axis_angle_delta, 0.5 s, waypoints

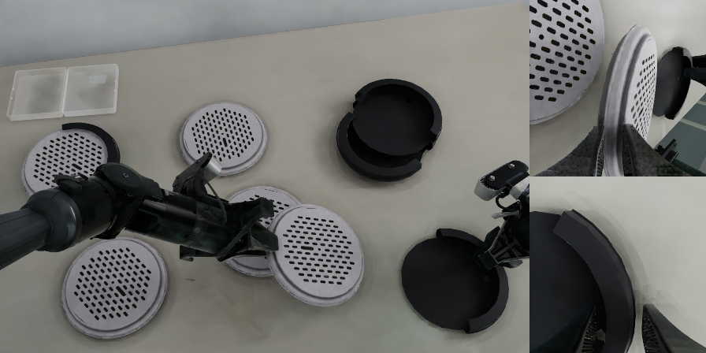R 225 -398 26, 6 28 -96, 39 -89 -24, 33. L 263 -69 95, -7 -74 -67, -6 -67 74, 14. Camera 7 -28 709, 50 -8 -86, -16 -99 0

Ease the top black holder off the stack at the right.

right position: -0.2 -0.3 0.6; rotation: 0.86 -0.20 -0.46 11.4; gripper: 3.4
left position: -2.5 -1.2 -0.9; rotation: -0.75 -0.66 -0.01 0.7; gripper: 0.0
